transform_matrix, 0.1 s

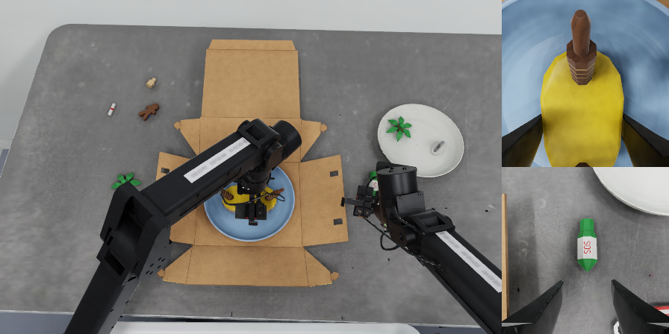R 319 -272 57, 56 -9 -82, -17 -99 0, 40. L 335 -4 27, 1 8 -100, 100 -2 1, 64. Camera -1 -2 848, 45 0 -89, 0 -100 0
right matrix: 0.809 -0.167 0.564 0.319 -0.139 -0.986 -0.093 -0.272 0.571 -0.004 -0.821 0.057; gripper: 0.040
left matrix: 0.024 1.000 0.008 0.335 0.996 -0.025 0.082 -0.004 0.082 0.006 -0.997 0.027; gripper: 0.064

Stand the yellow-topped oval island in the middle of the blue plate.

right matrix: 0.809 -0.166 0.564 0.319 -0.138 -0.986 -0.092 -0.272 0.572 -0.004 -0.820 0.057
left gripper: 0.078
